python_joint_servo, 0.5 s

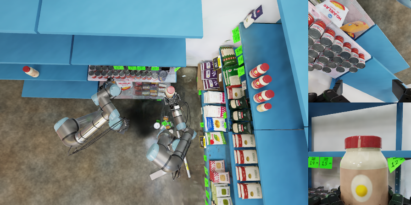R joints 72 -113 151 -218 -35 -180, 390 -60 337, 80 60 0, 60 -80 0, 70. L joints 56 -134 110 -57 -51 -105, 276 481 333, 25 59 -77, -92 38 0, 87. Camera -18 -3 1656, 21 2 -98, 33 -94 5
right.servo_j([1.256, -1.970, 2.641, -3.811, -0.611, -3.139])
right.gripper.move(0.070)
left.servo_j([0.979, -2.337, 1.922, -0.994, -0.891, -1.830])
left.gripper.move(0.087)

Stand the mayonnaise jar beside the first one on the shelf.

right.servo_j([1.705, -1.583, 2.341, -3.898, -0.808, -3.138])
right.gripper.move(0.029)
